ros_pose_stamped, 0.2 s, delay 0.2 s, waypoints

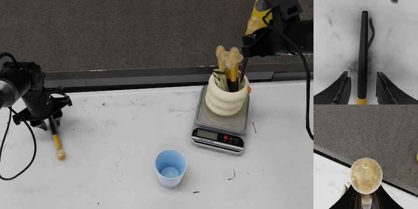R 483 -226 289, 70 35 -62, 46 -89 1, 13. L 456 271 28, 7 3 -100, 40 -92 0, 29. Camera 8 -8 717, 59 -2 -81, -4 -100 0
right_pose: {position: {x: 0.4832, y: -0.2257, z: 0.2892}, orientation: {x: -0.874, y: -0.214, z: -0.425, w: 0.097}}
right_gripper: {position: 0.0130}
left_pose: {position: {x: 0.4557, y: 0.2710, z: 0.0283}, orientation: {x: -0.979, y: -0.202, z: -0.037, w: 0.006}}
left_gripper: {position: 0.0287}

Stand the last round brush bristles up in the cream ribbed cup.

right_pose: {position: {x: 0.4831, y: -0.2206, z: 0.2404}, orientation: {x: -0.863, y: -0.213, z: -0.444, w: 0.112}}
right_gripper: {position: 0.0092}
left_pose: {position: {x: 0.4557, y: 0.2711, z: 0.0099}, orientation: {x: -0.979, y: -0.200, z: -0.036, w: 0.007}}
left_gripper: {position: 0.0257}
